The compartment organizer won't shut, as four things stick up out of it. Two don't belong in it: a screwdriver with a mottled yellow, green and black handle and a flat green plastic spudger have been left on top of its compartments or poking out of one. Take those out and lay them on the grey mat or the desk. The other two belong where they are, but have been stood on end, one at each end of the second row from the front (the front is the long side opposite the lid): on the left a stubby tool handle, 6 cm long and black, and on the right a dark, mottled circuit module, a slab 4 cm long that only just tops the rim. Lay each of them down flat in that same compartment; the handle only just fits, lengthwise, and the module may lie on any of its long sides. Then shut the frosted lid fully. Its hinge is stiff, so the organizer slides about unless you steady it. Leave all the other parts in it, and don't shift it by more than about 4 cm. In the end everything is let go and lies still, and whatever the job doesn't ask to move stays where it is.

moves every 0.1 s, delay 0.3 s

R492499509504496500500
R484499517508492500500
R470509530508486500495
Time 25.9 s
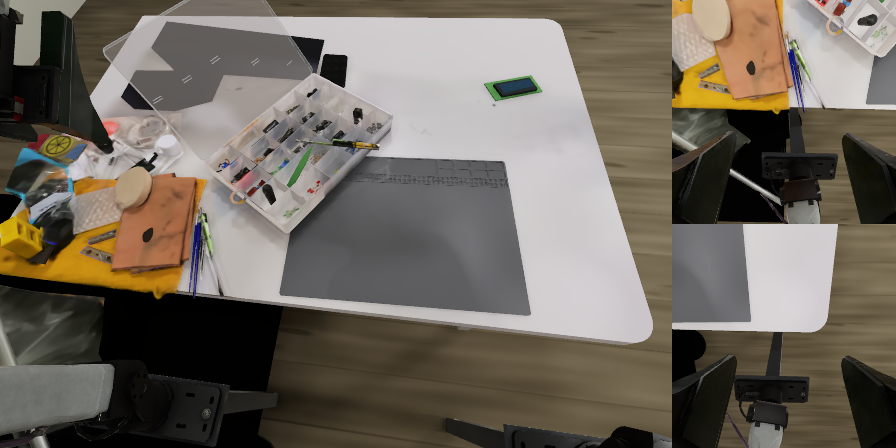C562 R597567296505590544599501489087 L422565318507589545599498490087

R457517539508480501495
R445521544510475502491
R441523546511473502494
R438524548512472502491
R436524550512471502494
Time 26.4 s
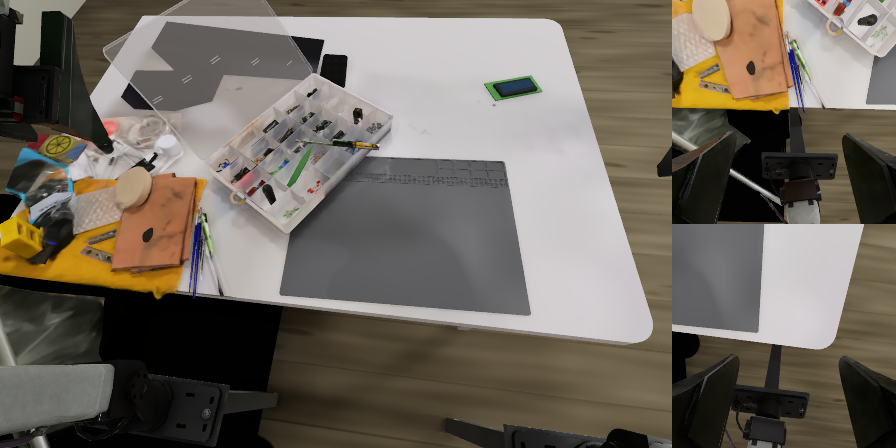C562 R585573305496588547600501506081 L422565318507589545599498490087

R436524553513470502490
R435522554513470502494
R435522552513469503491
R433523550513469503494
R433526547512468503491
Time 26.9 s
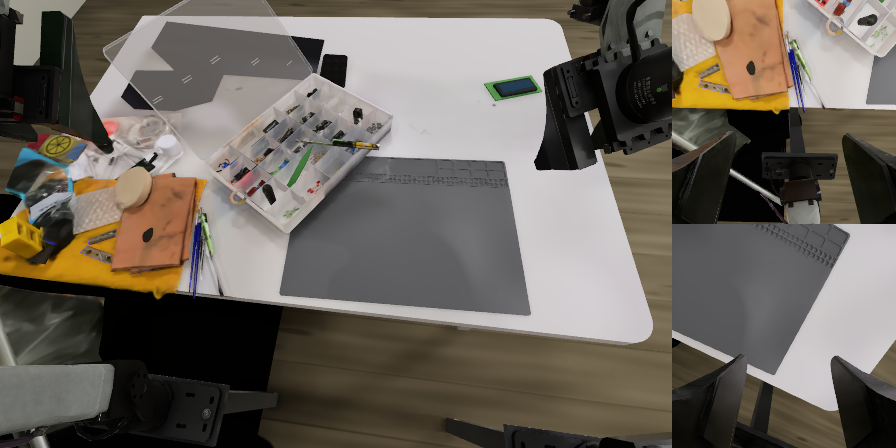C562 R561585321477584550591500542066 L422565318507589545599498490087

R432527545512468503494
R432526544511468503491
R432522545512468504494
R433522542511467505491
R435526537509467504494
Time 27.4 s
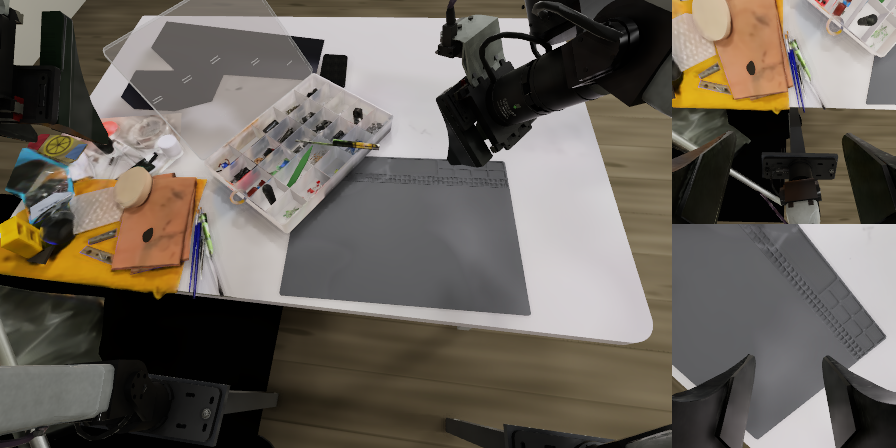C562 R538602336459581542569498572053 L422565318507589545599498490087

R437521536509469504491
R438515536511470505494
R446502533513474506493
R456495527514478506500
R473496513509484504500
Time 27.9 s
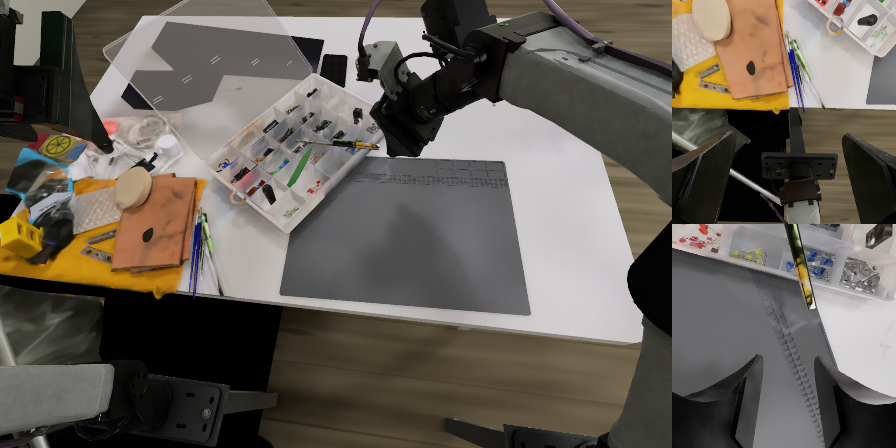C562 R514614353443575533540491591039 L422565318507589545599498490087

R485500503505488502500
R490503497501492501500
R492503497500494501500
R492504497499495501500
R492504497499496501500
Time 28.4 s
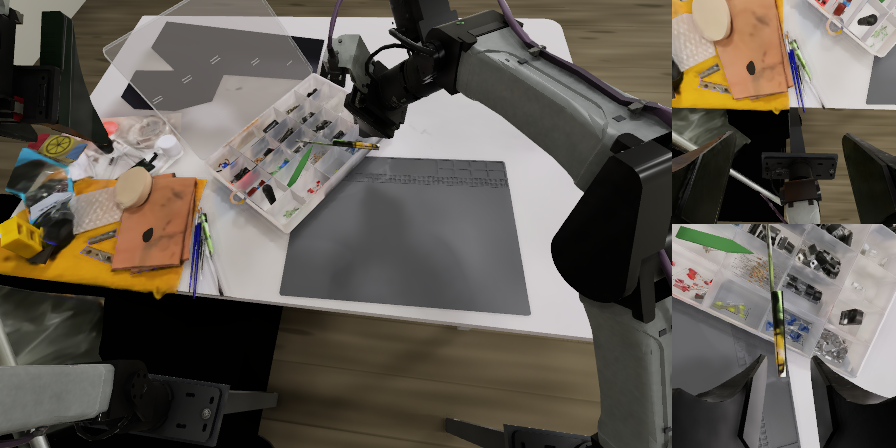C562 R506613361435569532525480595036 L422565318507589545599498490087

R492504496498496502500
R493504496498496502500
R493504496498497501500
R495502496
R497500497
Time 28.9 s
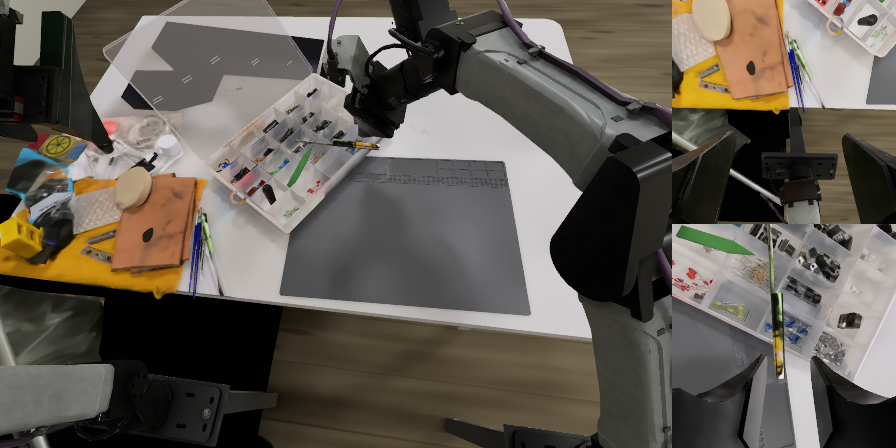C562 R505613361434569531523480595036 L422565318507589545599498490087

R498499498
hold
hold
hold
R498509499495499503500
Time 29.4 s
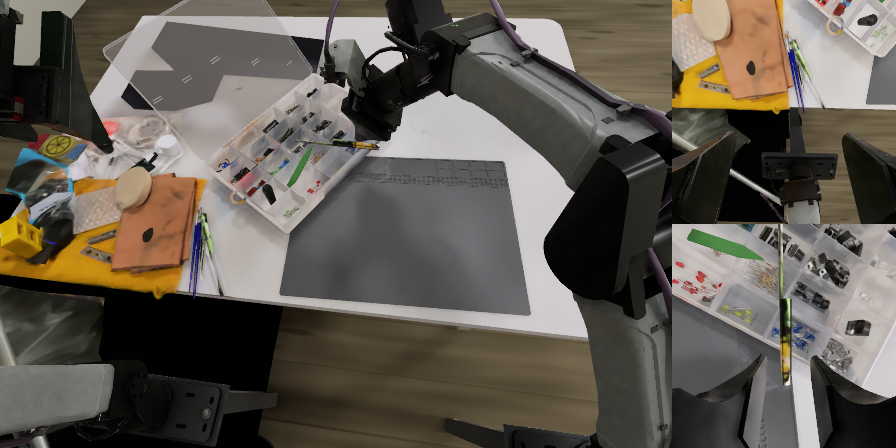C562 R504614359433569528521481596036 L422565318507589545599498490087

R495518496490498506500
R495520500489498508500
R499519503490500508500
R501511506493502506500
R505503510496503505500
R506501510498503503500
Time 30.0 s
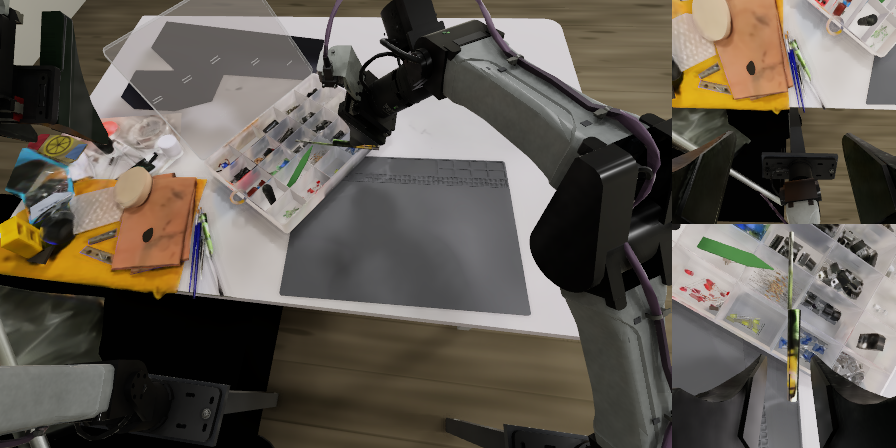C562 R500619359429567520517489598036 L422565318507589545599498490087

R505505506497503502500
R505511503496503501500
R504515503495503500500
R503516504496502500500
R501517504496502500500
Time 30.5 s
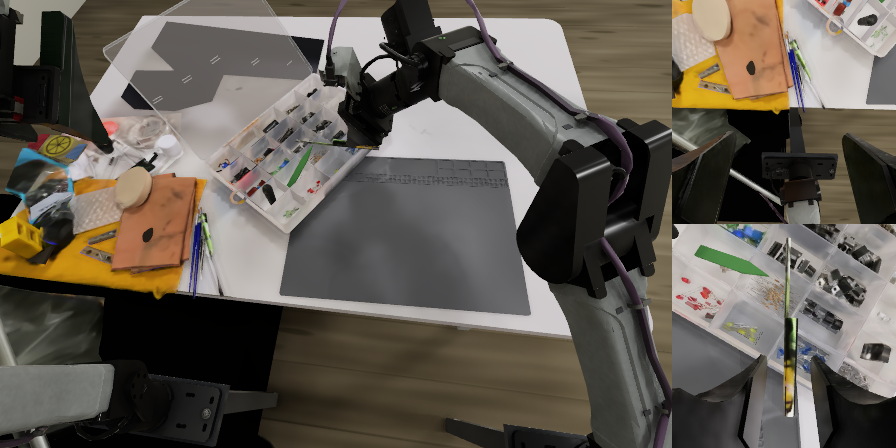C562 R499620361426565520518491598036 L422565318507589545599498490087

R501515502496502500494
R501513502497502500494
R502510502497502500492
R502508503497502501495
R501505502
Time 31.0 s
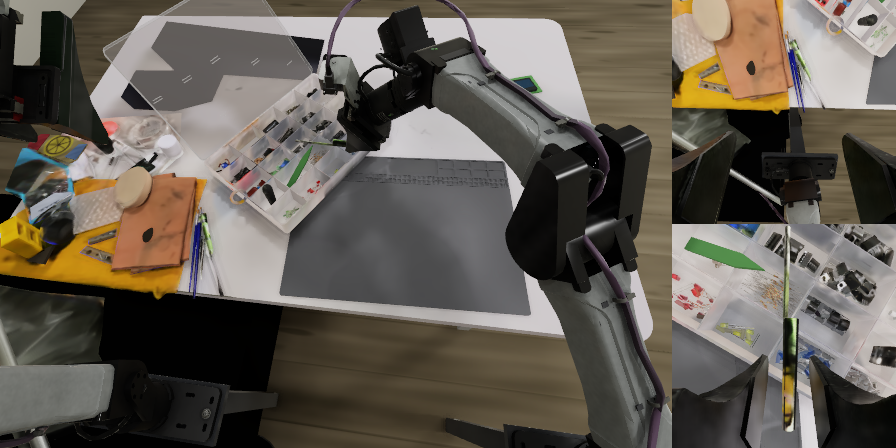C562 R499626362427566518518493598030 L422565318507589545599498490087

R502503500
R503502500
R503502500
R503502500498502500494
R503502500498502500494
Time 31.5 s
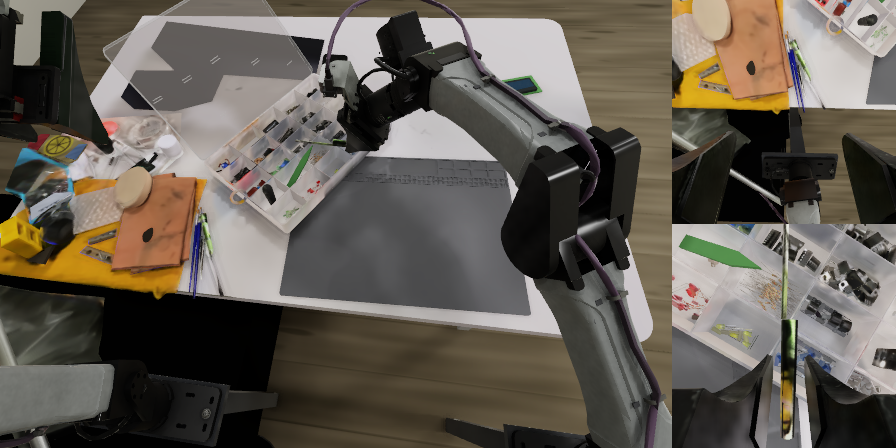C562 R499627363427566518518493598026 L422565318507589545599498490087

R503502500498502500488
R503502500498502500489
R503502500499501500491
R502502500499501500494
R501502500499500500495
R501502499499500500495
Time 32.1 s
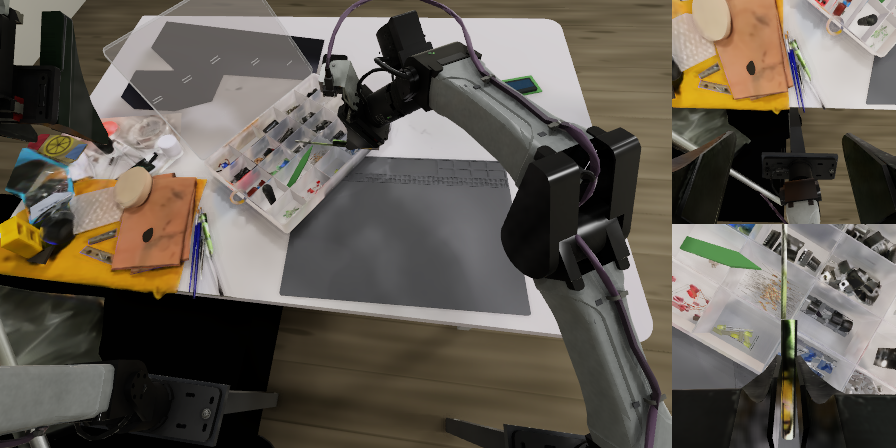C562 R499627362427566518519494598010 L422565318507589545599498490087

R502505495496500499504
R504509490493500497500
R504498492494500498500
R502487495496500498500
R501477499500500500500
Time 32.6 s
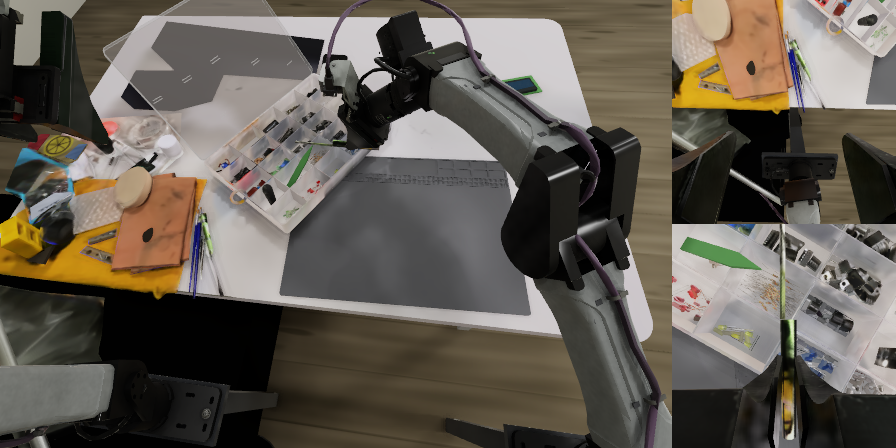C562 R499627362427566517519496598010 L422565318507589545599498490087

R499469503504500501500
R500478501
R500483502
R501491501
R501494501
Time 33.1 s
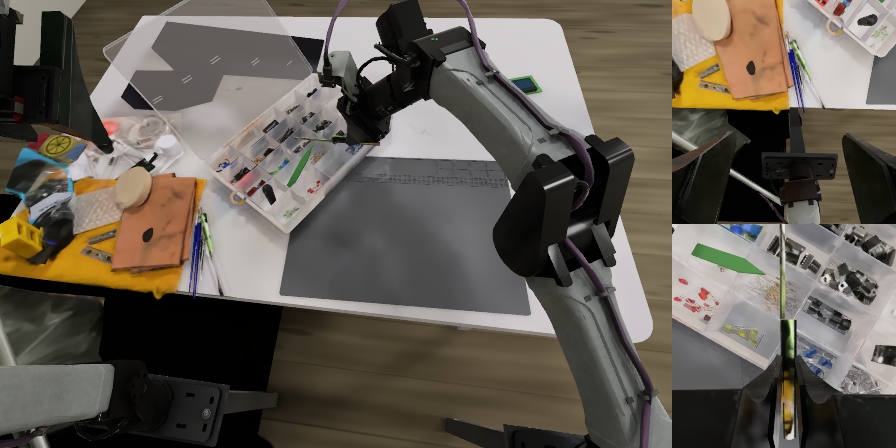C562 R499621362427566517519496598010 L422565318507589545599498490087

R500496501
R500497501
R500497502
R500498502
R500498501
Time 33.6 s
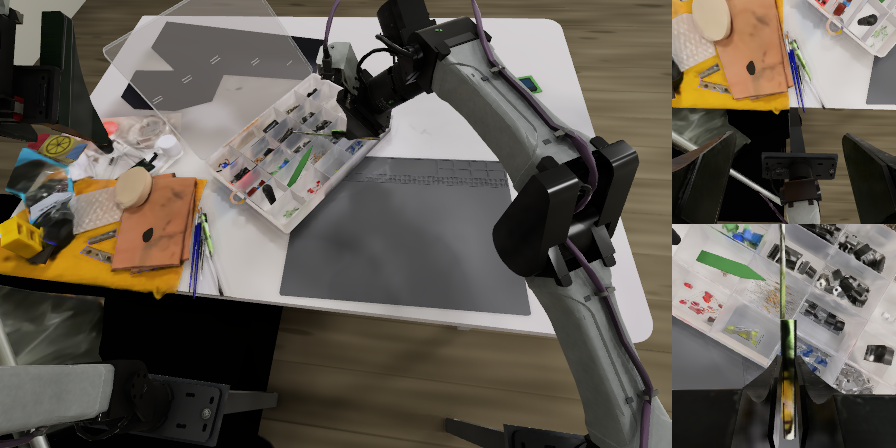C562 R499619362427566517519496598010 L422565318507589545599498490087

hold
hold
hold
hold
hold
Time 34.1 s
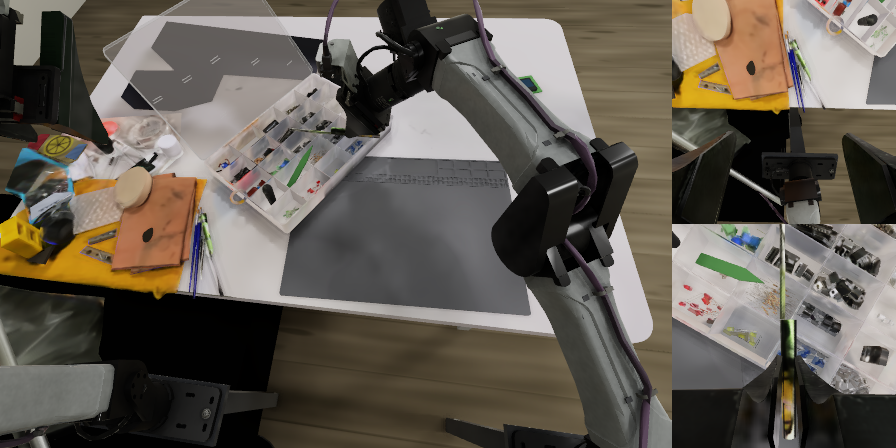C562 R498619362427566518519495598010 L422565318507589545599498490087

hold
R500496502
R500495502
R500495502
R500495502
R500495502
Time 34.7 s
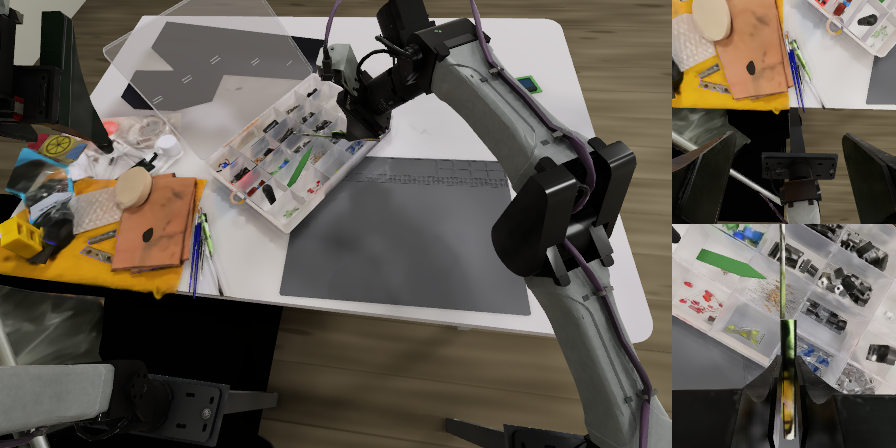C562 R499620362427566517519496598010 L422565318507589545599498490087

R500495502
R500495502
R500495502
R499496502
R500496502
R500477503505499503500
R501459504509499505500
R510449498510499506500
R519443491510499506500
R534450481508499505500
R542462476506498505500
R550488469502498504500
R553506465500498503500
R552530462498498503500
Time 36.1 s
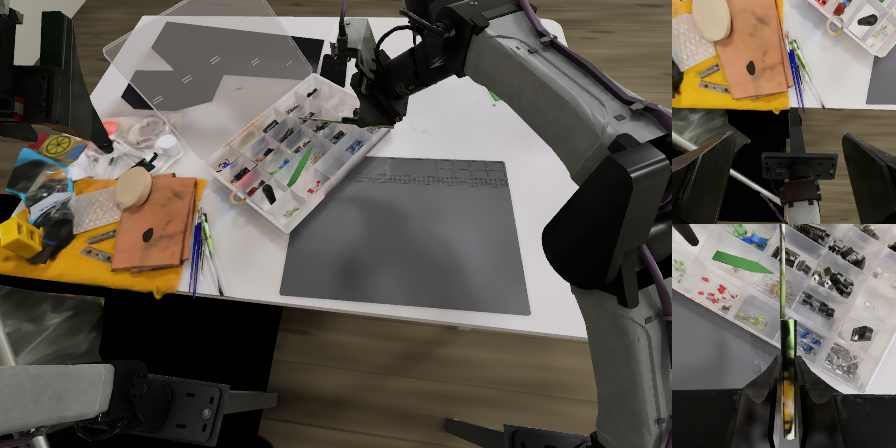C562 R508605356426563522521490597010 L422565318507589545599498490087

R550545462498498503500
R539560466496499502500
R529570470494499502500
R513557481496498502500
R503543489499497503500
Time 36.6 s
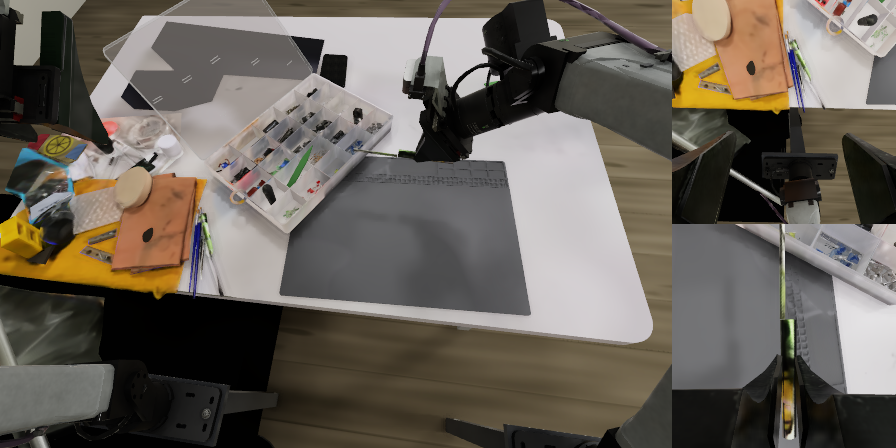C562 R532620339428566520525499597010 L422565318507589545599498490087

R497526498501497504500
R497522498499497504500
R497518495497498504500
R498516492496498503500
R498515490494498503500
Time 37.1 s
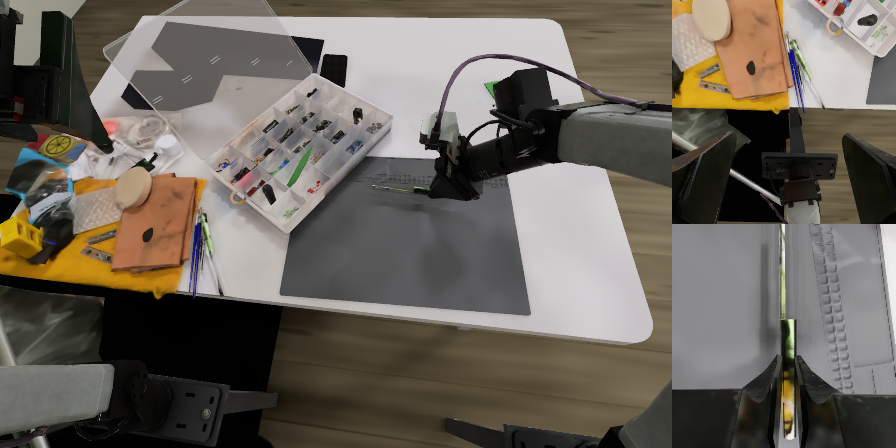C562 R536632336428567520525497597010 L422565318507589545599498490087

R498515490494498503500
R499513491494499502500
R500512491495499502500
R500511492495499502500
R500510492495499502500
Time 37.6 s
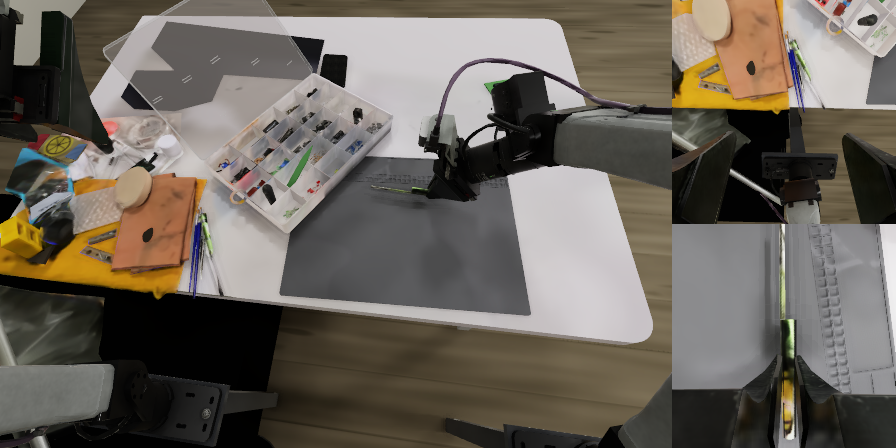C562 R536634336427566520524497597010 L422565318507589545599498490087

R499507494497499501500
R499503495
R500500497
hold
hold
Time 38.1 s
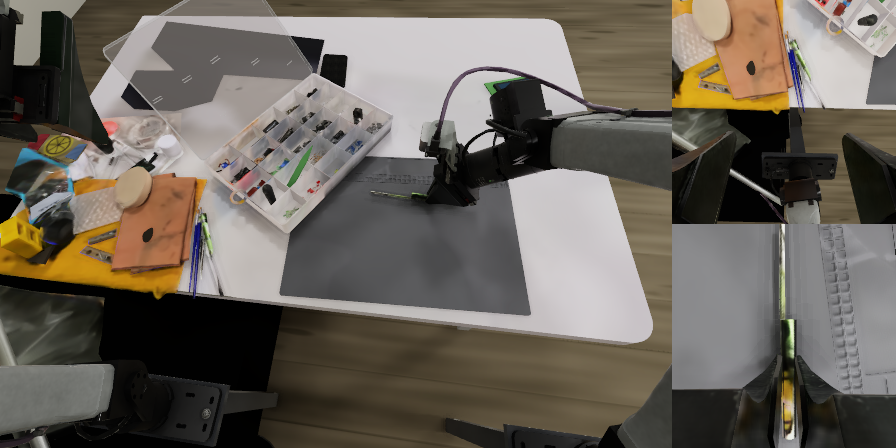C562 R536636334426565517523501597010 L422565318507589545599498490087

hold
R500499500499500500523
R500499500499501500523
R500499500500501500516
hold
hold
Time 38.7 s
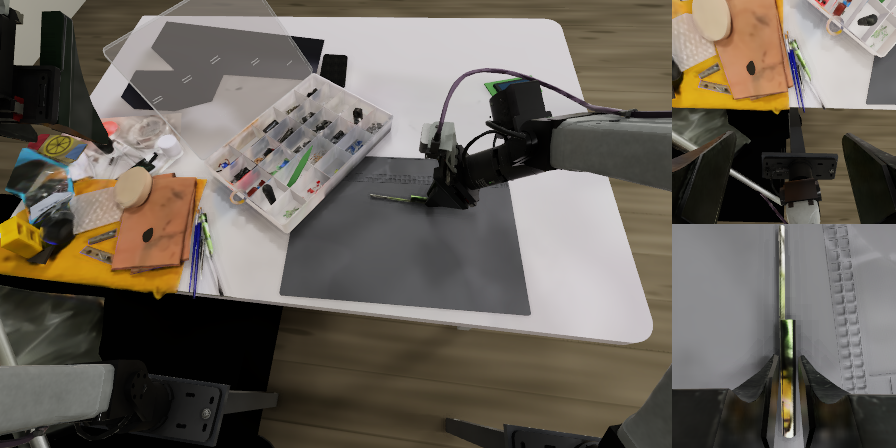C562 R536637334426565516523502597032 L422565318507589545599498490087

hold
R499488499
R499477498499502501500
R496473504498504502500
R493469513499507504500
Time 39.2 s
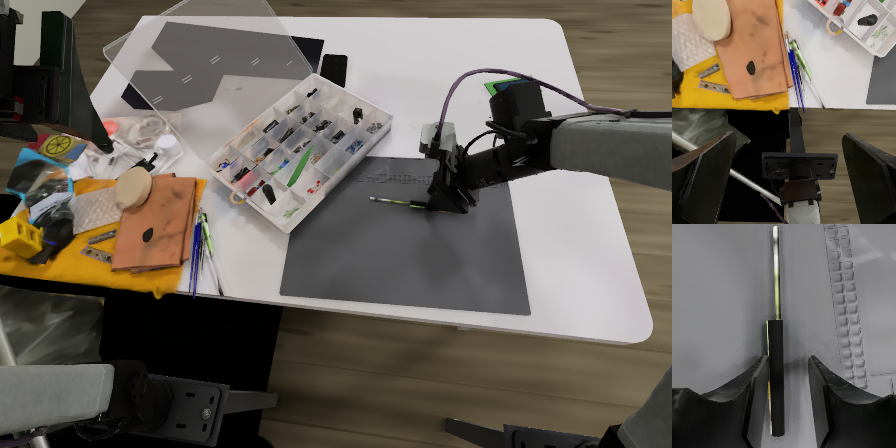C562 R536637334426565516523502597032 L422565318507589545599498490087

R481461538503510506500
R471457556506511508500
R461461570509513509500
R455476572508513510500
R454492569505514510500
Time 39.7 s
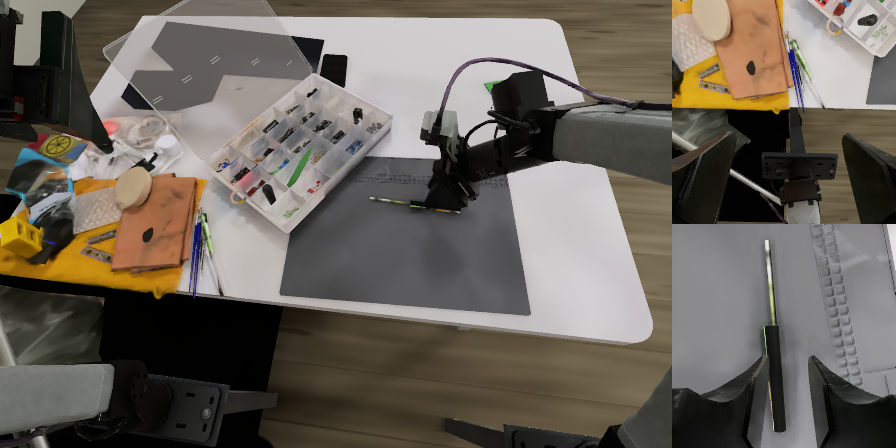C562 R534629340425563521531506595032 L422565318507589545599498490087

R457497572505516510500
R459497573505517509495
R460496573506517509495
R460483572511515510500
R462473570516513510500
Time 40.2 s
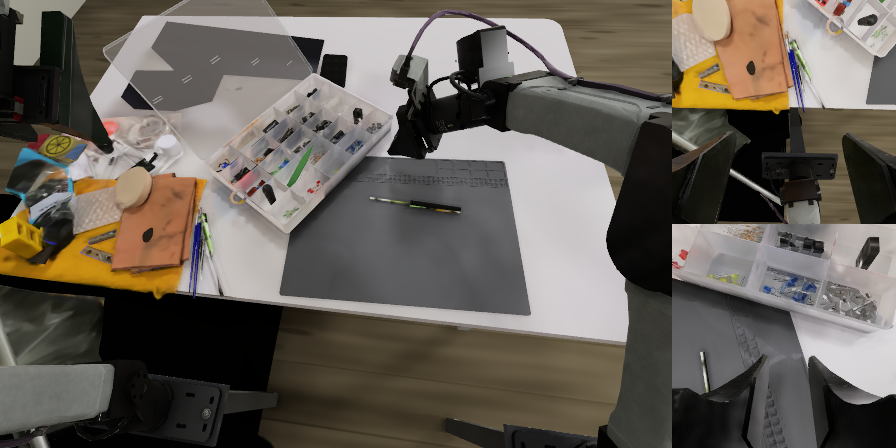C562 R517626365422552534543507590031 L422565318507589545599498490087

R468464557517510510500
R475459545518509509500
R485476526512507506500
R491494516507506504500
R493502511505504502500
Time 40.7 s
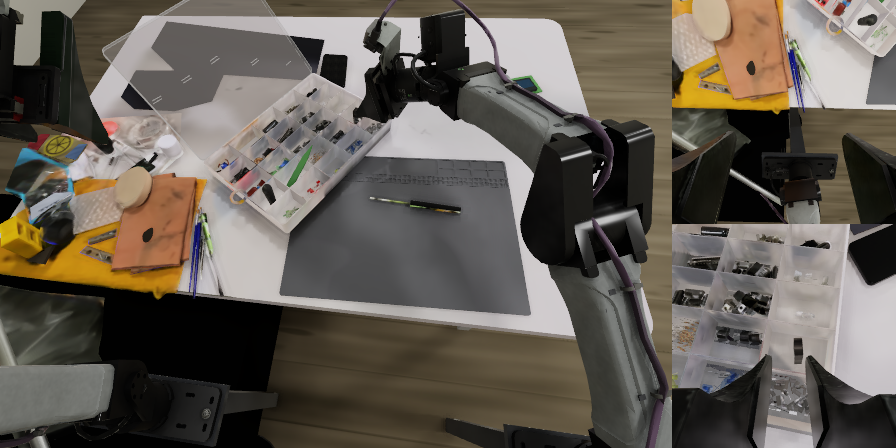C562 R505621386421539547552503585028 L422565318507589545599498490087

R494505510504504501500
R494506509504504500500
R494504509504504500500
R494502509505504500500
R494502509505503500500
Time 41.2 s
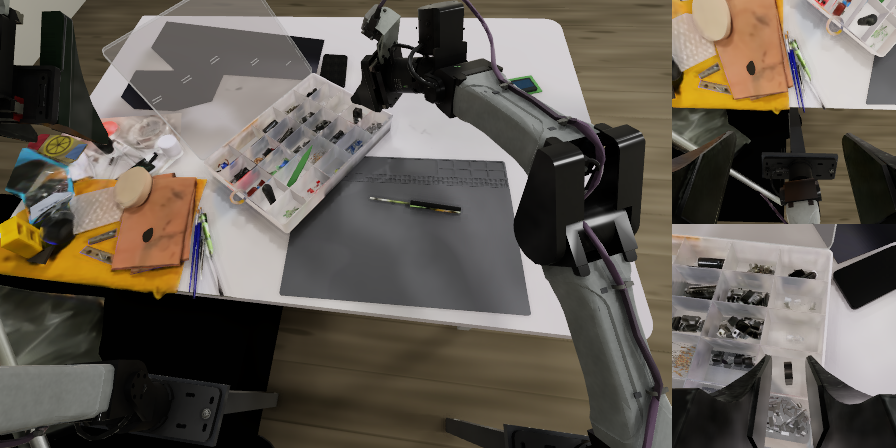C562 R504618388421535550554502584028 L422565318507589545599498490087

R495502507504503500500
R497501505503502500500
R499497504
R501496503
R501498502
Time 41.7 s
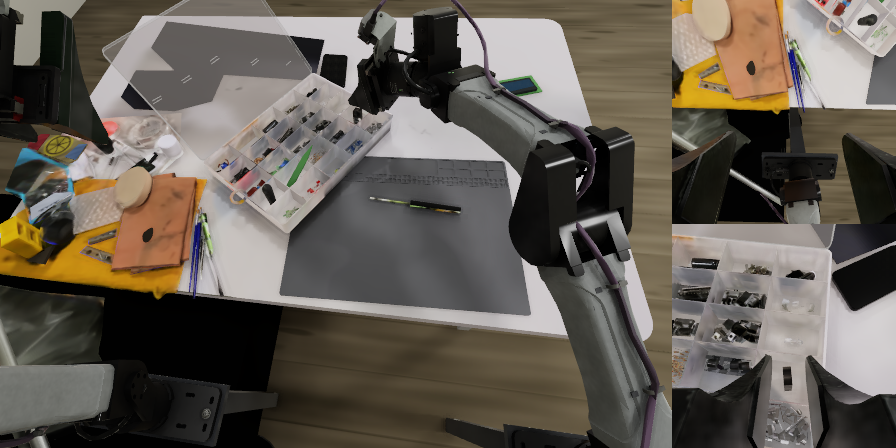C562 R502620390422534552555500583028 L422565318507589545599498490087

hold
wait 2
R500508499498499500500
R499516498497498499500
R499518499497498499500
R499516499497498499500
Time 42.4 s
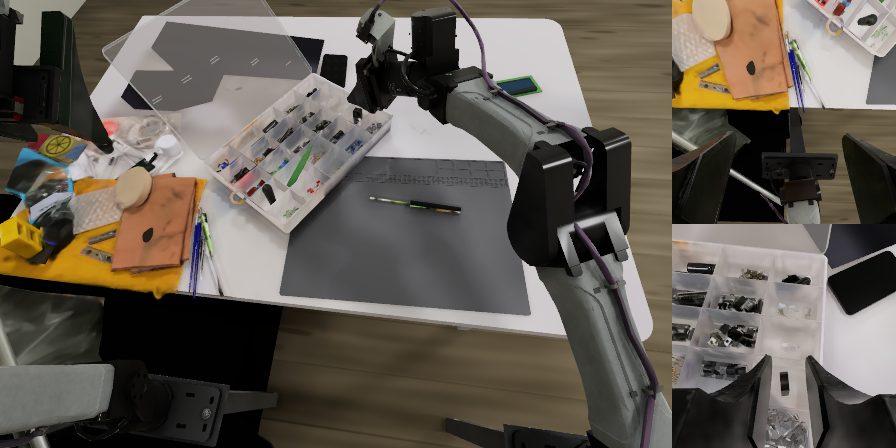C562 R502620390422533553556499583028 L422565318507589545599498490087

R499511499
R499507498
R500504497499498500500
R500502497
R499501498
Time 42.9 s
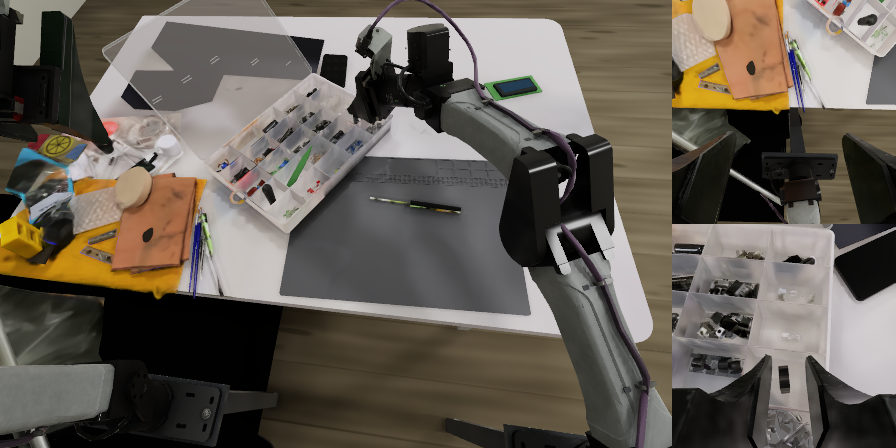C562 R502628391422536552556501583028 L422565318507589545599498490087

R500500498
R499500498
R499498498
R499498498
R500497498
R499497498
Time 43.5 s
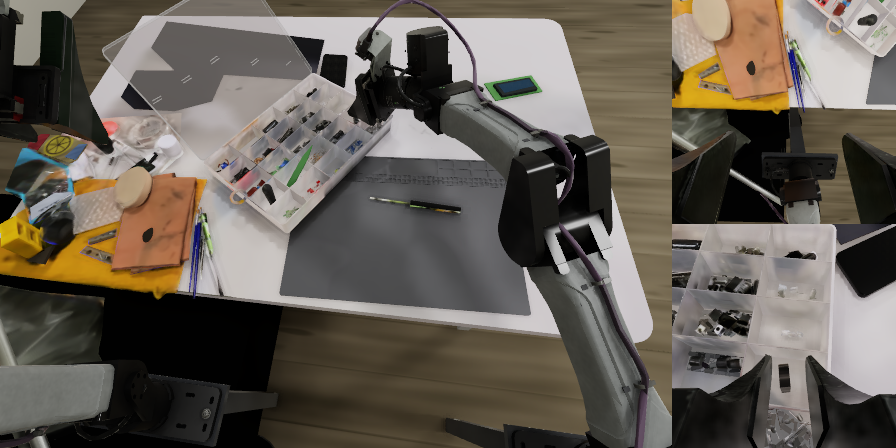C562 R502629390422536552556502583028 L422565318507589545599498490087

R499497498
R499497498
R500499498
R500501497
R501501498
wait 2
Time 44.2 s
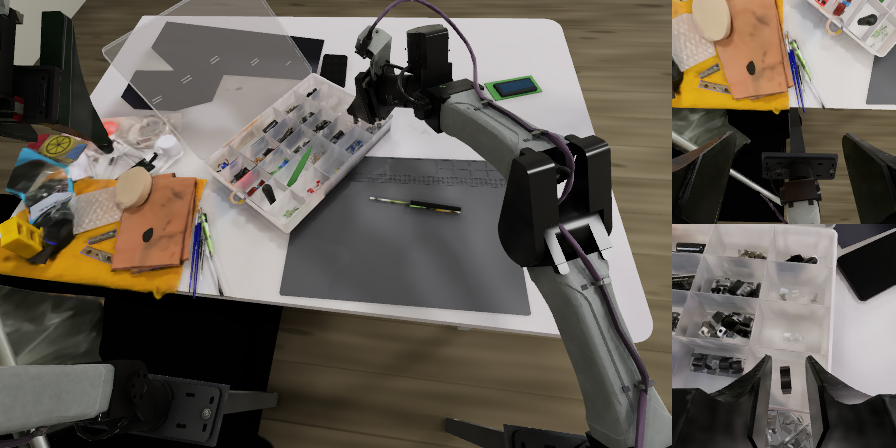C562 R501628390422536551555502583028 L422565318507589545599498490087

hold
hold
R500501500500501499494
R500501500500501499494
R501500500499501499488
R501501500499501499488
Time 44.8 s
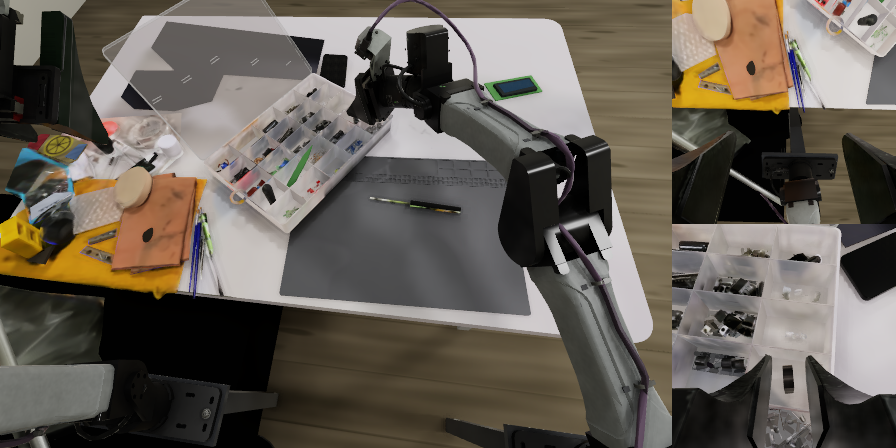C562 R501628390421536550555502584026 L422565318507589545599498490087

R501500501500501500490
R501499502501501500493
R501498502501501500495
R501498502501501500495
R501498502501501500495
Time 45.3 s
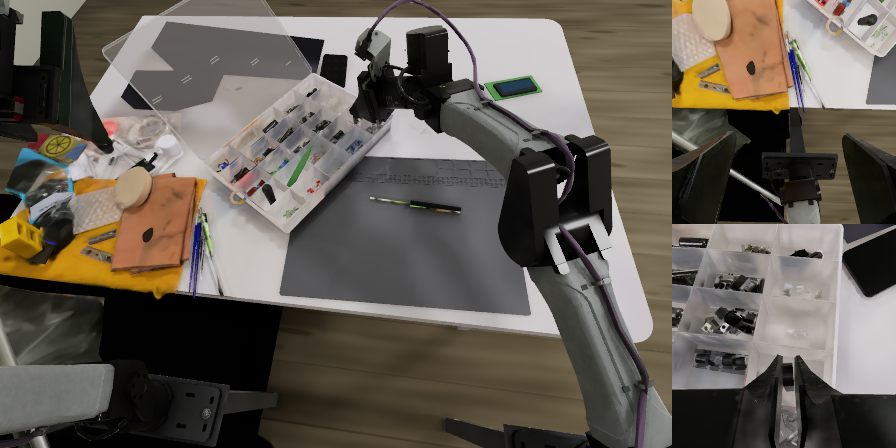C562 R501628389421537550554503584008 L422565318507589545599498490087

R501498502501501500495
R500492502502501500504
R500485502503501501500
R500486502
R500488502
R500488501
R500488501
R500488501
R500488501
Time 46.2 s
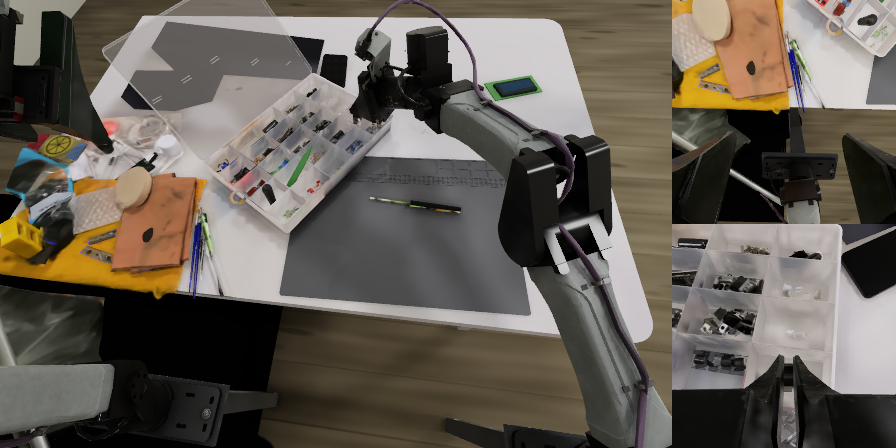C562 R501628390421536550555502584007 L422565318507589545599498490087

R500488501
R500488500
R500488500
R500489500
R499489501
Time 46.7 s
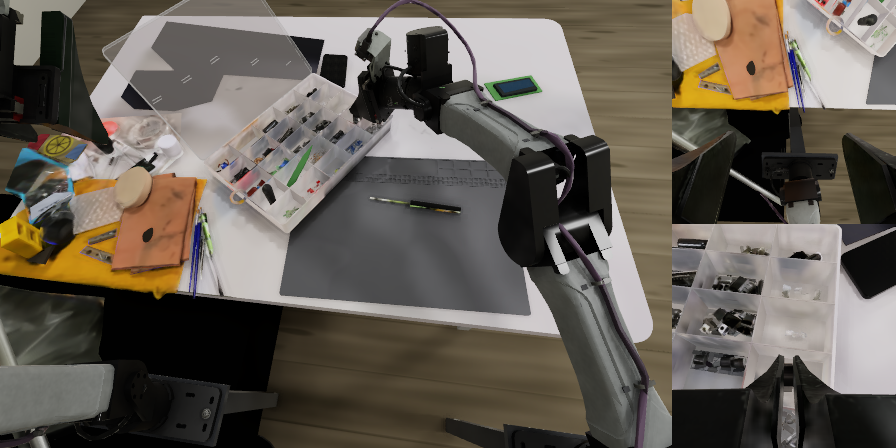C562 R501628390421536550555502584007 L422565318507589545599498490087

R499490501
R499491501
R499493501
R499496500
R499498500
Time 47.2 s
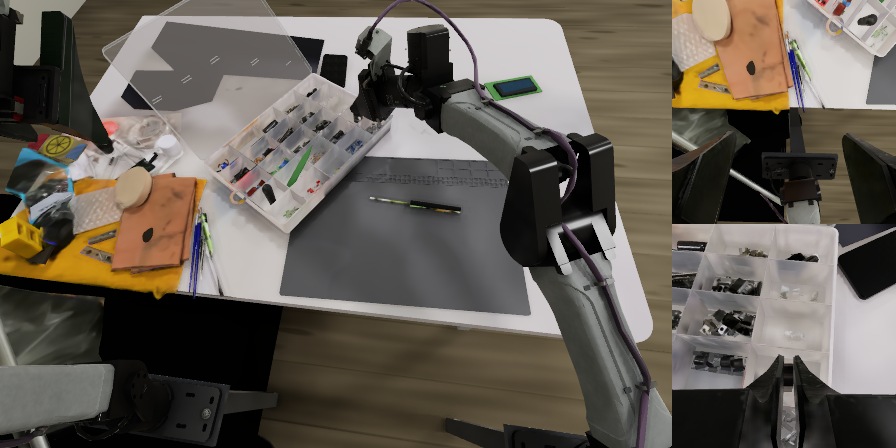C562 R502627390422536551555501583008 L422565318507589545599498490087

R499498500
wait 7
R503493506504503496500
R505487511509506493500
R506487512512509489500
R505489510514510485500
R503497506513511482500
R502507504513511480500
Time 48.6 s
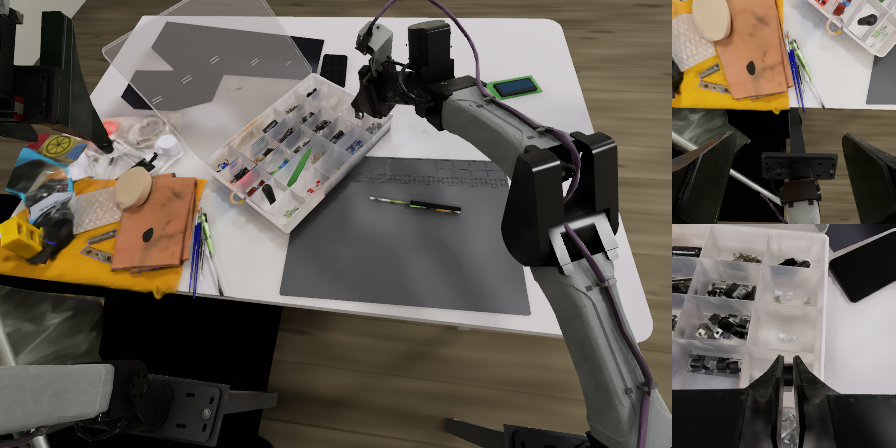C562 R503624392426536557559496581008 L422565318507589545599498490087

R502518502511510481500
R502523501509508482500
R502520501507506486500
R502513502505503489500
R502508502504502493500
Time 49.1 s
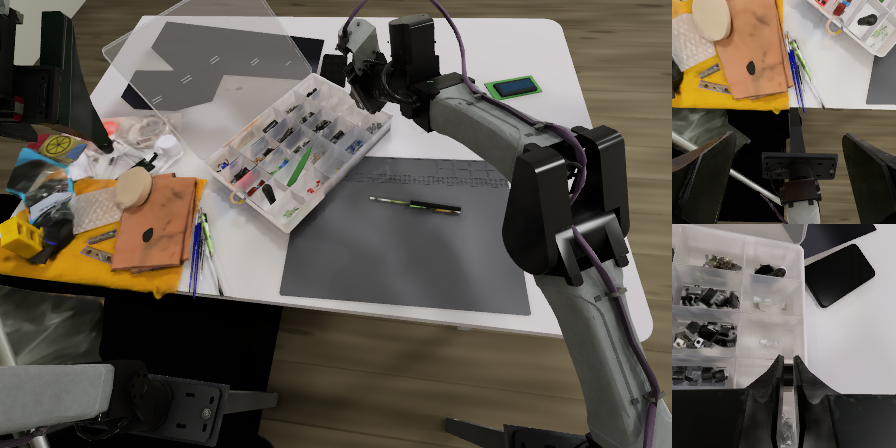C562 R502623392440541568564473572008 L422565318507589545599498490087

R502506502503501495500
R502506501502500496500
R501506501502500497500
R500506500502500497500
R500506500
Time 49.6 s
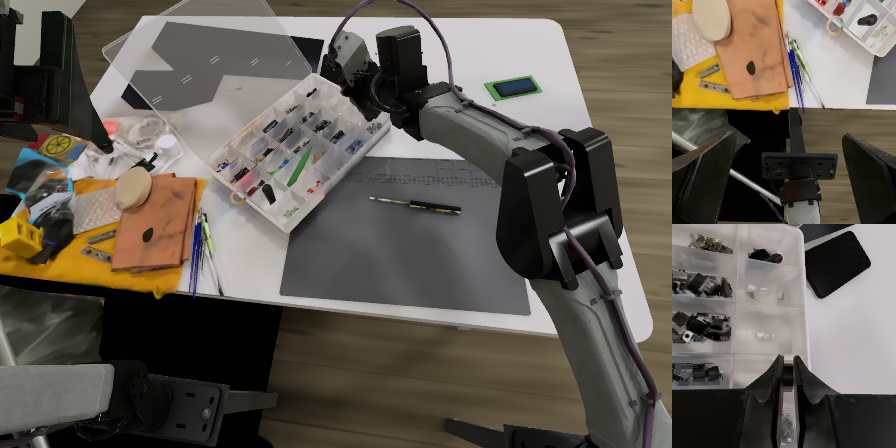C562 R502624392445542572564467569008 L422565318507589545599498490087

R500507500
R499505500
R499503500
R500504500
R500504499
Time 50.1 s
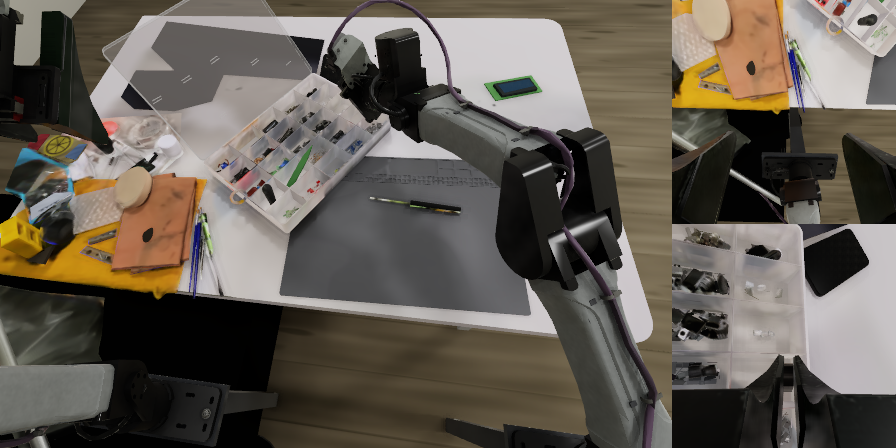C562 R502625392446542572563464569008 L422565318507589545599498490087

R500504499
R500503500
hold
hold
R500506500498500500500
